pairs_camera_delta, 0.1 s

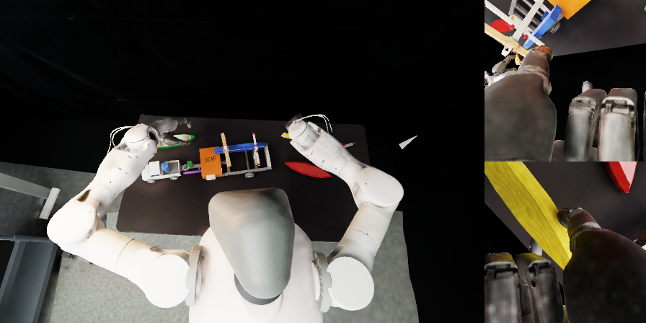R 254 -119 1143, 40 29 87, 15 92 -37, 35, tips -45 -76 194, -42 -123 199, -20 -80 98, 0 -81 92, 18 -88 81. L -230 -109 1029, 47 28 83, -3 -94 34, 59, tips -48 65 193, -48 139 199, -16 79 100, 3 80 94, 21 85 83. Camera 1156, 0 -34 -94

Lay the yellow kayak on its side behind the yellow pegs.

R: position x=-16 y=-12 z=-51 rotation rx=-3.0 ry=-12.1 rz=+7.4 grip=-13 index index_x=+0 index_y=+1 index_z=+0 | L: position x=+58 y=-7 z=+0 rotation rx=+0.5 ry=+4.3 rz=-0.5 grip=-1 middle middle_x=+0 middle_y=+0 middle_z=+0
